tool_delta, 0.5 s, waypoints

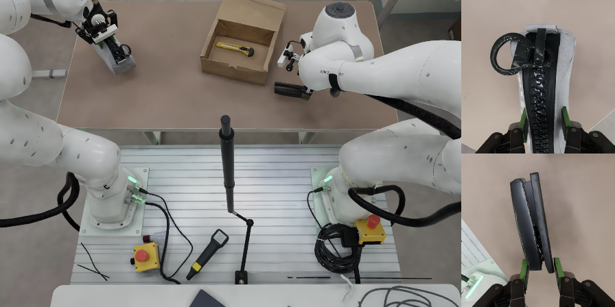R 257 879 570, 1 100 -2, 40 2 92, 34. L -438 833 750, 0 100 0, -78 0 -63, 47. Camera 945, -1 93 37, 100 1 0

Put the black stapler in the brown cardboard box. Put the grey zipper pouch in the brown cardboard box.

R635567415478502493467 L499500501500500500459
